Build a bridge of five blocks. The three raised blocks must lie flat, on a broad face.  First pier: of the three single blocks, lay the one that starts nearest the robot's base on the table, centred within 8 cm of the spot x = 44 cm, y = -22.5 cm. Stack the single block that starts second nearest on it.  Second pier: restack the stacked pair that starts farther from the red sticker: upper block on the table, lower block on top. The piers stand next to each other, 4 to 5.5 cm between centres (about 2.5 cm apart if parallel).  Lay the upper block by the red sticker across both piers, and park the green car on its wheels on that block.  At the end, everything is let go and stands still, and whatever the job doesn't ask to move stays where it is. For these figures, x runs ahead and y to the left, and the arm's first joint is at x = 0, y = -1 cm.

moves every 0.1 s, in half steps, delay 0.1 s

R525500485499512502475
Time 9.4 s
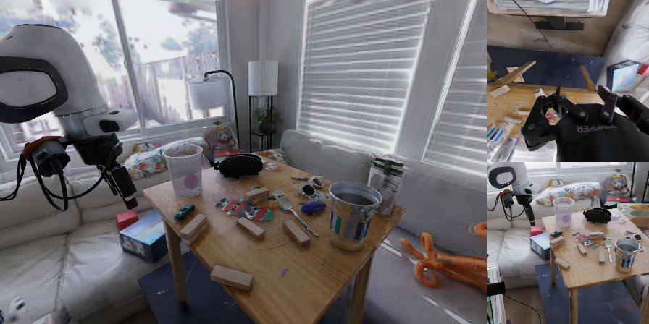C523 R430570358510599510428501569087e366489247

R552502470498526504475
R556502467496528503477
R572502457496534503487
R578500453495538502500
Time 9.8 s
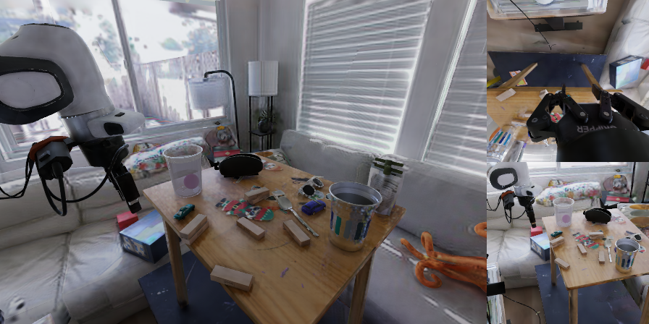C523 R436570355509599509435499576062e365489249

R571500459495534502500
R575500454494538504500
R581498452494540504500
R573496460494536504500
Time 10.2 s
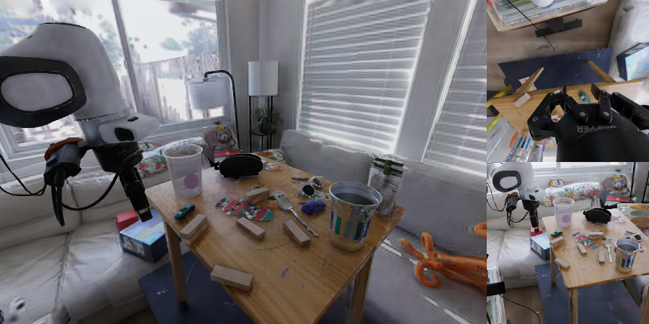C523 R446571349509599507450499586062e363488253

R577494460494538504500
R583494458495540506500
R573494464496536505500
R579494460495538506500
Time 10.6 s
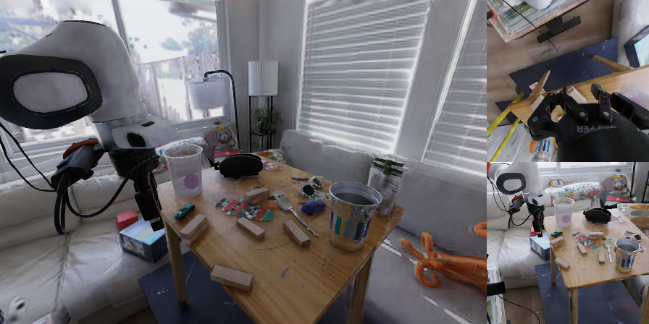C523 R457572342508600504467498595062e364486259

R584494459495540506500
R576494463496536505500
R582494460495538506500
R585496457495540506500
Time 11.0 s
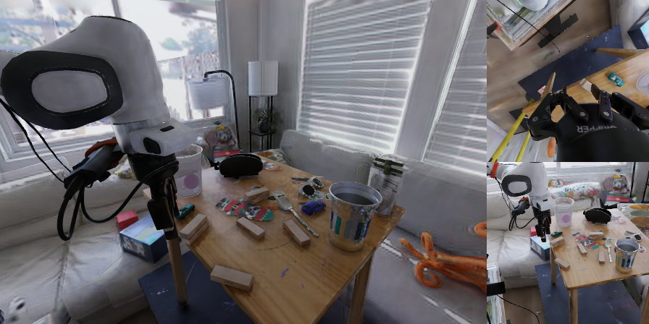C523 R465572337506600503482498598062e367483264

R576494463496534505500
R582496460496536505500
R587496458496540505500
R578496462496536505500
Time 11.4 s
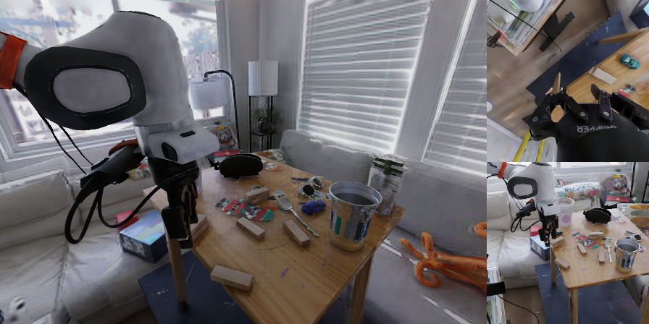C523 R475572331504600502500498600062e372480269

R580496463497536505500
R576498466497534505500
R574496467496532503500
R562496472496526503500
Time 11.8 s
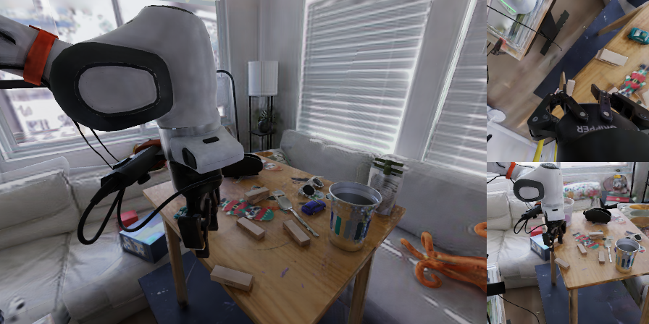C523 R485572326502600501517498598062e378478273

R554496475496522503500
R548496479496520503500
R544496479497518501500
R538496481497516501500
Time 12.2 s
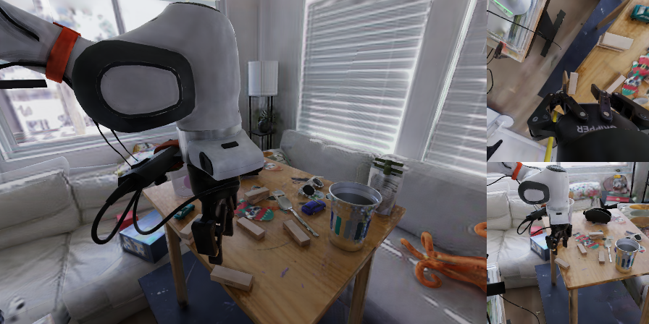C523 R490572324501600502525498597062e382477275

R536494482497514501500
R533494483496514500500
R533494483496512500500
R530494483496512500500
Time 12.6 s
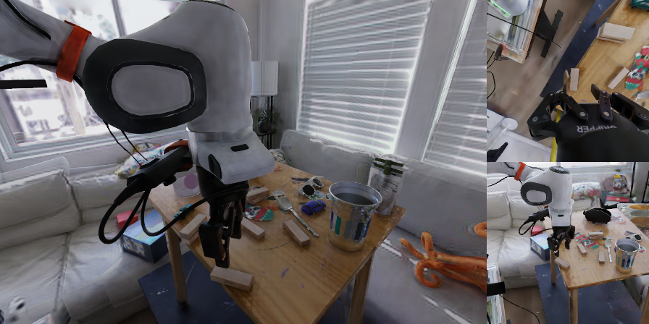C523 R493572322500600502530499595062e385476276

R525496485497510501500
R521496488497508501500
R516494490497506501500
R515494492
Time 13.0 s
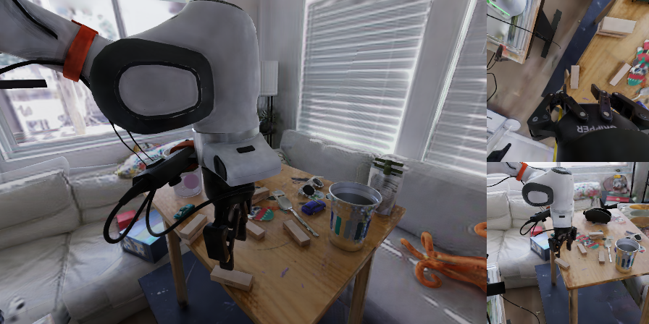C523 R494572322500600502532499595062e386476277

R513494491
R513494491
R511494492
R505496494
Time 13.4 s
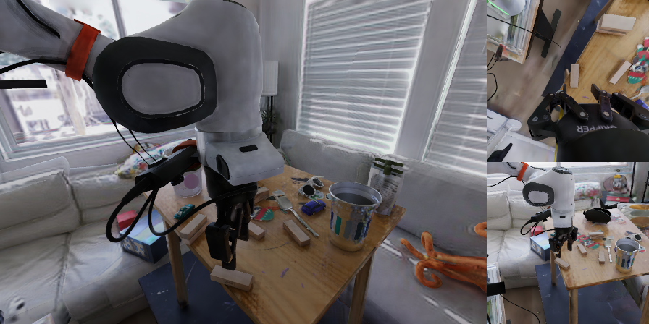C523 R496572321500600501533499594062e387476277

R502498496
hold
hold
hold
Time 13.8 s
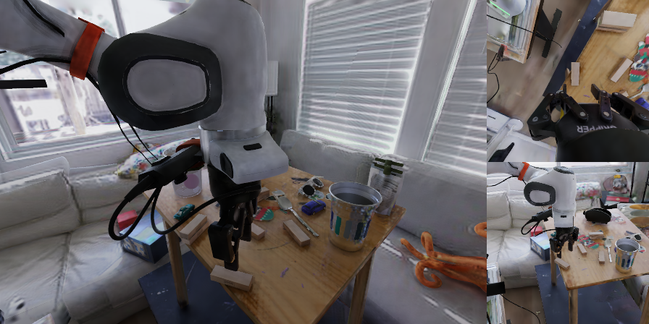C523 R496572321500600500534500594062e388476277

hold
R484514501500498500484
R471530504500498500484
R471530504500498500486
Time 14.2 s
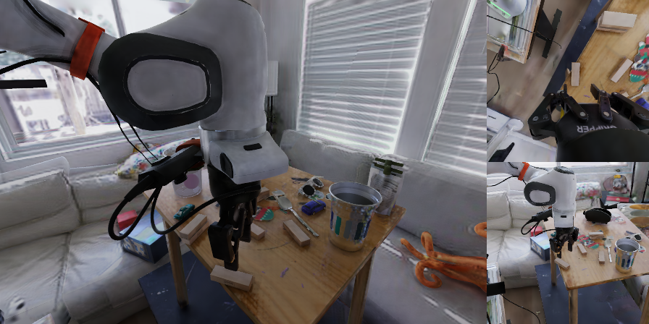C523 R495573320498600500534501594048e388476277

R474540508
R482542509
R486542511503498495500
R490540511503500495500
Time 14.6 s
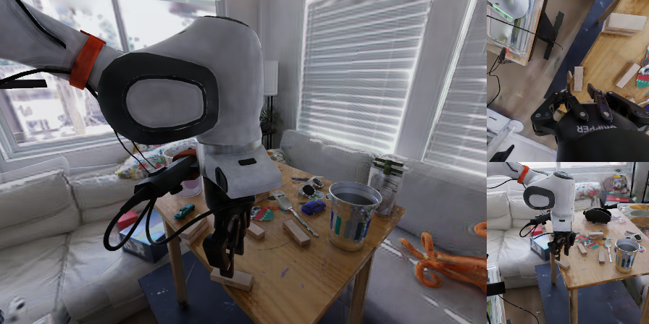C523 R493578320497600499533502594046e388476278

R492538512503500495500
R496534513503500495500
R496532513
R497530512
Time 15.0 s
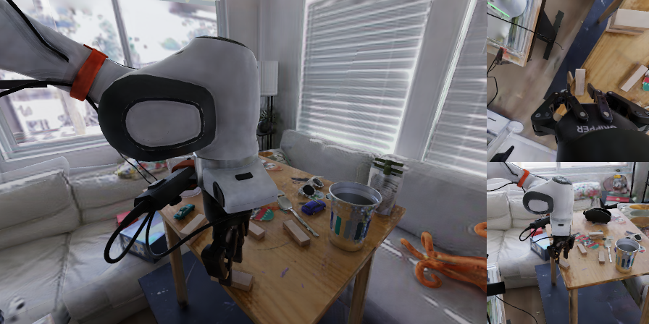C523 R493581320498600499534501594046e388476278

R497528512
R497526512
R497522512
R497516512
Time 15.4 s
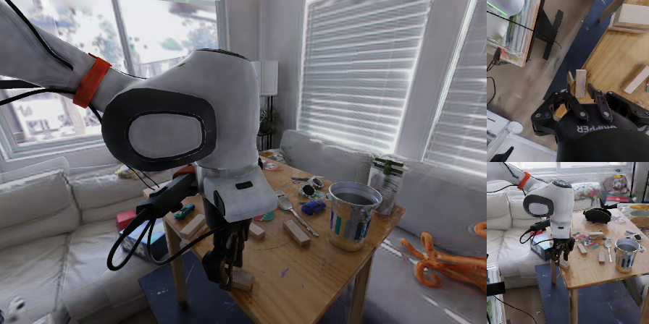C523 R493584320498600499534501594046e389476278

R497512512
R497510512
R497510512
R497510512
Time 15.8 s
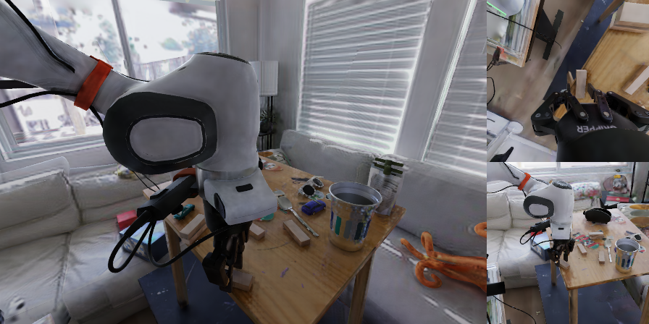C523 R493585320498600499534501594046e390475278

R495508511
R494504508
R496500505
R497496501
